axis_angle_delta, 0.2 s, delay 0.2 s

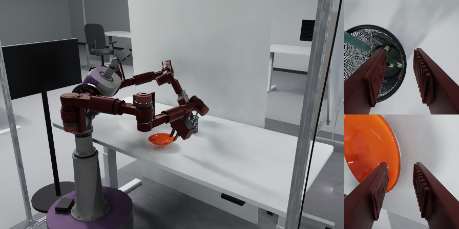R 443 -70 86, -37 34 -86, 64 -58 -50, 24. L 535 186 122, 43 8 -90, 5 -100 -6, 27. Camera 602 -1715 827, -9 93 -34, 99 10 0

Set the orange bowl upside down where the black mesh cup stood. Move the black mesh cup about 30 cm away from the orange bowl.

right position: -1.6 1.4 -3.3; rotation: -0.90 -0.42 -0.13 0.2; gripper: 2.4
left position: 0.1 0.0 -2.7; rotation: -0.32 0.30 -0.90 0.4; gripper: 2.6
